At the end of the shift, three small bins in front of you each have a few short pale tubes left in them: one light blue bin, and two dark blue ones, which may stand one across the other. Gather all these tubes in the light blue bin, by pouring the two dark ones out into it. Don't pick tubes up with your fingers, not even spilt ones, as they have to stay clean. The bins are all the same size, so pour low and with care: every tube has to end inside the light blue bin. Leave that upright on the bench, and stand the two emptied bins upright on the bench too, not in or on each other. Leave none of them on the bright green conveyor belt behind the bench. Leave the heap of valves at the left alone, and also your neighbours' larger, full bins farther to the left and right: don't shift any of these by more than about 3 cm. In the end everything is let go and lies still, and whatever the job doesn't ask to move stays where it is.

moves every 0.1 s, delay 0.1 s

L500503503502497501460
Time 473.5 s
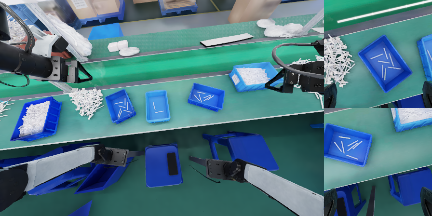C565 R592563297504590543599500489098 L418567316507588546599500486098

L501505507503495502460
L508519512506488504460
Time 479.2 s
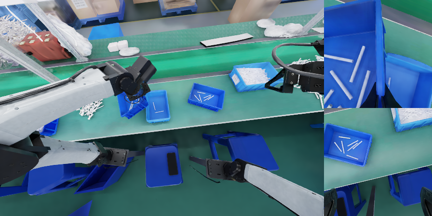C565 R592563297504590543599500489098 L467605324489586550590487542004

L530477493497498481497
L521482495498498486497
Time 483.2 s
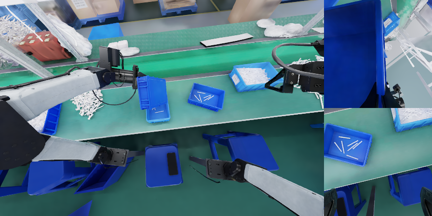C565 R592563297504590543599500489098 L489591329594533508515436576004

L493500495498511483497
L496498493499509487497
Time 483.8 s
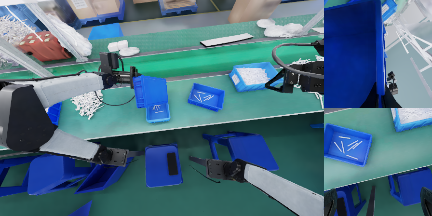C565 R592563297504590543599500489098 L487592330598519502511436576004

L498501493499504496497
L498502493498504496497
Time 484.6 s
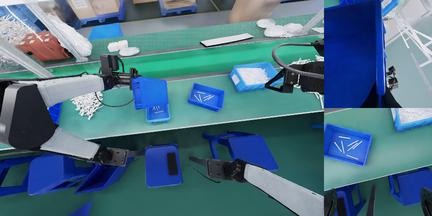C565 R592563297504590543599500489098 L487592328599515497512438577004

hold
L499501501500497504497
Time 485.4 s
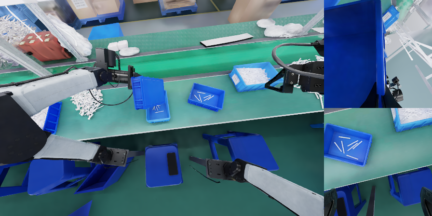C565 R592563297504590543599500489098 L485589328595532507517434573004

L481490486518491539497
L473499489518492543497
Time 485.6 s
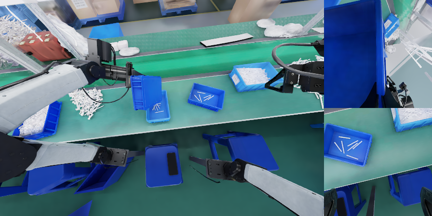C565 R592563297504590543599500489098 L484584326589544514524429566004

L467503491519492546497
L462510493519494549497
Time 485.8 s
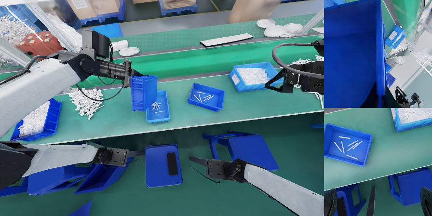C565 R592563297504590543599500489098 L481584325579558521536429560004

L458514495520494550497
L453523498519495551497
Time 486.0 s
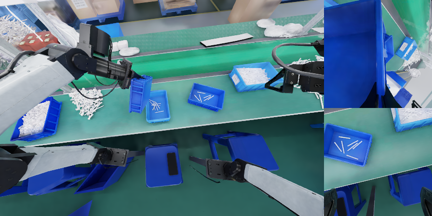C565 R592563297504590543599500489098 L478585324565571527550433555004

L449528500519496552497
L448531503518496553497
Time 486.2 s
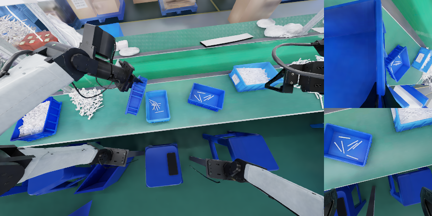C565 R592563297504590543599500489098 L473589323548581533564442550004

L447535505516497554497
L447535509516497553497
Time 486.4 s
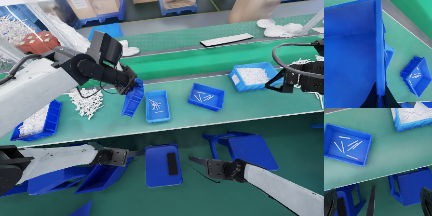C565 R592563297504590543599500489098 L467595323529588539577455545004

L447536515516496554497
L444537516515496554497
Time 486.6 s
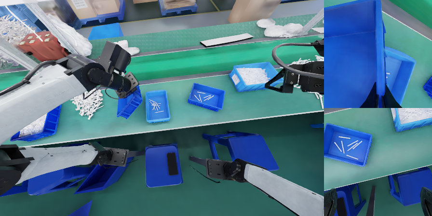C565 R592563297504590543599500489098 L461602322509590543586471543004

L442535517515496554497
L441531515514496548497
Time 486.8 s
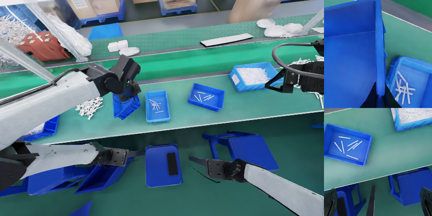C565 R592563297504590543599500489098 L454610323487588546591491542004

L444528514514497543497
L457526511512497532497
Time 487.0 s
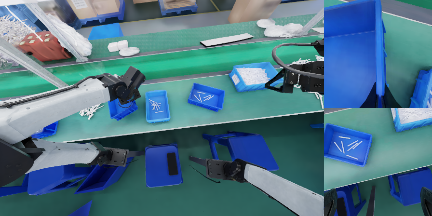C565 R592563297504590543599500489098 L446618324470582548590509542004

L469524509511498523497
L479517509510498515497
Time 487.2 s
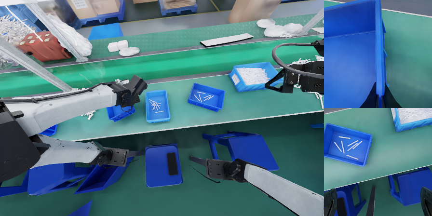C565 R592563297504590543599500489098 L441625324460577549589520541004

L484512508509498512497
L486507507508498510497
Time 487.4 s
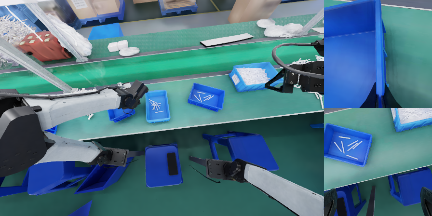C565 R592563297504590543599500489098 L440630325457575550588522541004

L486506505507498510497
L485502502506498510497
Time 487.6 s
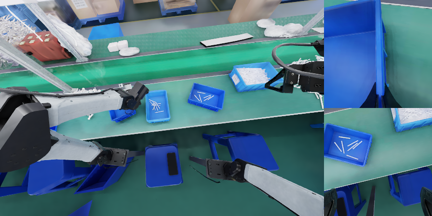C565 R592563297504590543599500489098 L440632326457574552588522542004

L485499501505498511497
R498502505501497501460 L485495501505498511534
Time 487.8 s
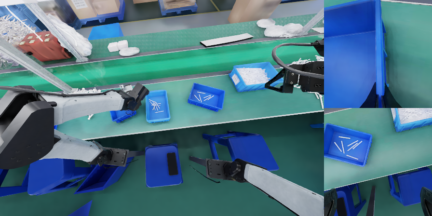C565 R592563297504590543599500489098 L440634326457574552588521542004

R496504510502493501460 L485493500505498511534
R488516526504482503460 L485494499504498510523
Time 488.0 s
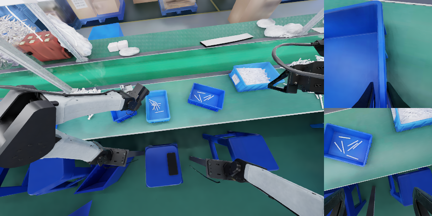C565 R592563298504590544600501490070 L440634326457573553588522542025

R481529540505472505478 L486497497502498508500
R474544553505462508487 L485494493500498509500
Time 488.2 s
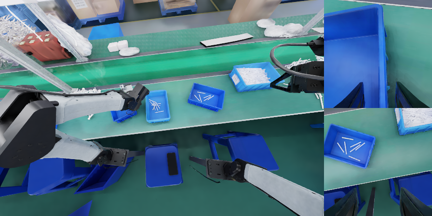C565 R591566300499589545600502497045 L439634327456572553588522543037

R470549562507456510500 L485490491498498510500
R466551565509452511500 L488473493499498509500
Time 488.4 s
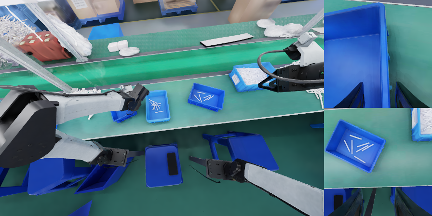C565 R588574307488590542599507514038 L439634326455572553588523542037

R463550565511449512500 L492455497501498508500
R460549562511448513500 L498436501501501504500
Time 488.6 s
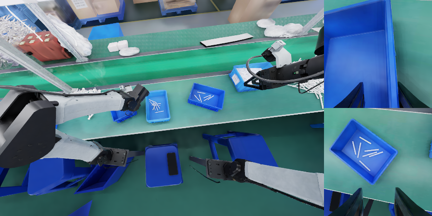C565 R585584317473588538593513535038 L438633325453573550587527541037

R460546560511448514500 L499427501501503502500
R462541557512451514500 L489427491495510499540
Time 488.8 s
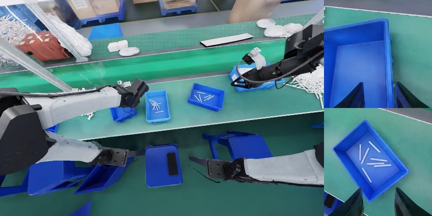C565 R581595327458586531581519556038 L439623327455573552587525542037

R463539551511453515500 L480431481489517497540
R468538535508462513500 L468431472486524493540
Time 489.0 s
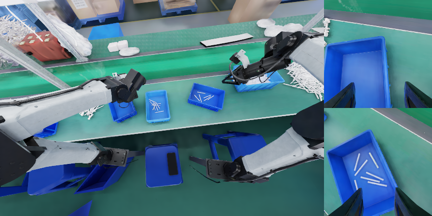C565 R577603338448582524564519574038 L439612327460574554590521538066

R472537521505470511500 L466430470485529491522
R479525501501481508500 L467429468485534489512
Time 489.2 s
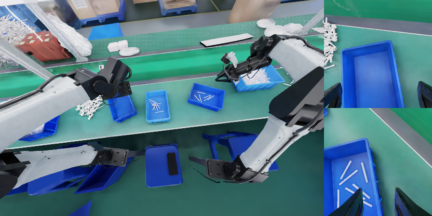C565 R574611347441578518549517586038 L433600325469579553594517529091

R484513494499489507500 L472431468485537488500
R488503491498494506500 L476439470486535489500
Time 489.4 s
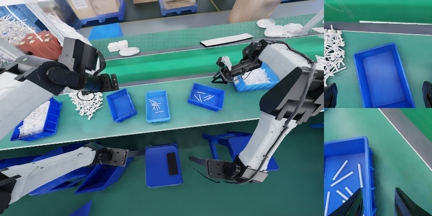C565 R572616348438577514540517590038 L426587322482583553598510518097

R490500491498496506500 L482446472488533490500
R490500491497497505500 L492467479491526494500
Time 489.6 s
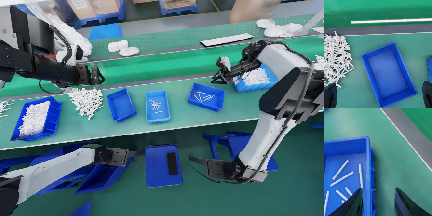C565 R572616348437577513538516591038 L419574320493585553600505505097

R491501491496498505500 L498484484492519496500
R491501491496498505500 L505498486494513498500
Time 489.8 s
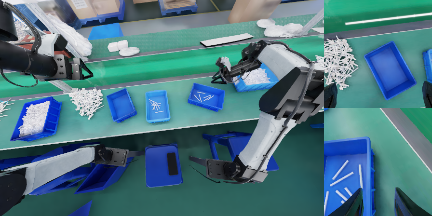C565 R572616348437576513538515591038 L416568319501586551600501495097

R491501491496498505500 L505499490496508499500
R492502492496499504500 L503498493498504500500
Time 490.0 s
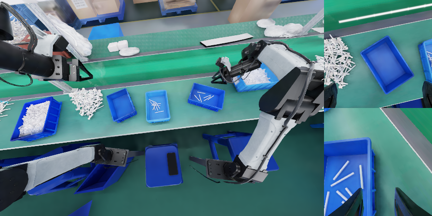C565 R571616348436576513537515592038 L418568317506588547599499489097

R494502493496499503500 L501497496
R496503495497500502500 L499497498
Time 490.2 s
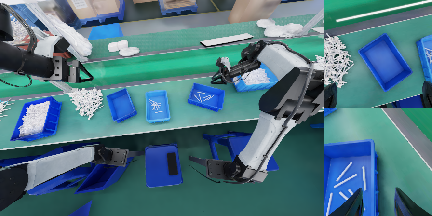C565 R570616347434575512536517592038 L418568316507589546599499487097

R498502498 L499497498
R500502499 L499497499
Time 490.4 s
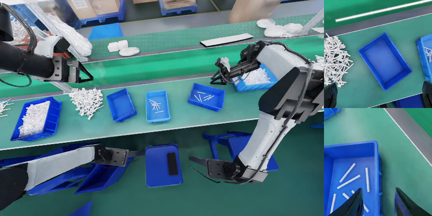C565 R570616346433574510536519591038 L418568316508589545599499486097

L499498499
L499499499
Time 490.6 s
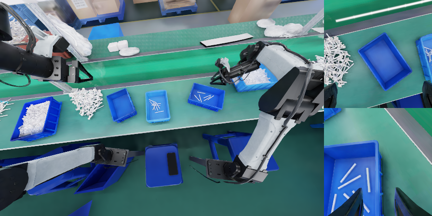C565 R570616346433574510536520591038 L418568316508589546599499486097

L499499500
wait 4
R501506504502500499500
R501512506504500498500
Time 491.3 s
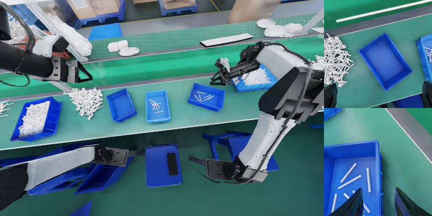C565 R569616346433574510536520591038 L418567316507589546599499486097

R499526503504500498500
R498535501504500498500
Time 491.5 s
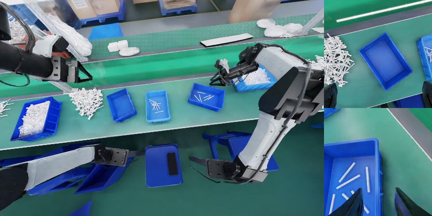C565 R569619345433574510535520591038 L418567316507589546599499486097

R498533500504500498500
R499525504506501498500
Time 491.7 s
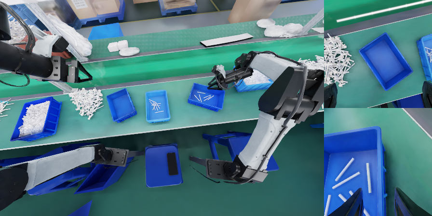C565 R568627343433573508535523591038 L418567316507589546599499486097

R501513507506501498500
R501506507505501498500
